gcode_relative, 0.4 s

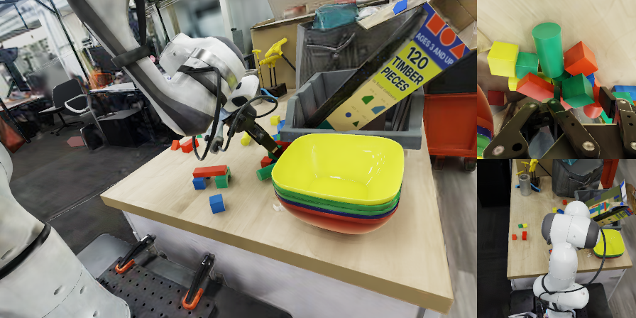R 498 -172 55, 39 -36 -85, 69 72 1, 52. Camera -24 -416 356, 72 50 -48, 47 -86 -19

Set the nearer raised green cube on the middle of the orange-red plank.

G91 G1 X-0.1 Y0.9 Z-0.1 A0.2 B-0.1 C0.0 S48.4
